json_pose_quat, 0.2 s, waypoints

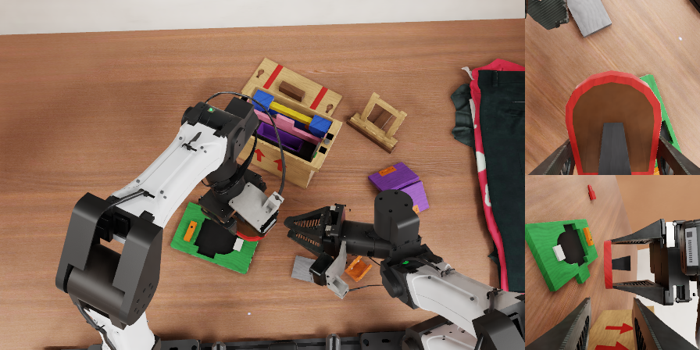R 212 -30 126, 24 94 -25, 36 16 92, 32. L 243 60 102, -33 -20 -92, -74 66 12, 59. Camera 24 31 896, 36 -1 -93, -4 -100 0
{"right": {"position": [0.212, -0.030, 0.126], "rotation": [0.021, -0.222, -0.760, -0.611], "gripper": 0.032}, "left": {"position": [0.243, 0.060, 0.102], "rotation": [0.197, 0.411, -0.890, 0.023], "gripper": 0.059}}

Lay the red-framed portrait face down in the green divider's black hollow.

{"right": {"position": [0.217, -0.053, 0.131], "rotation": [0.026, -0.301, -0.726, -0.618]}, "left": {"position": [0.243, 0.068, 0.103], "rotation": [0.160, 0.432, -0.888, 0.016], "gripper": 0.018}}
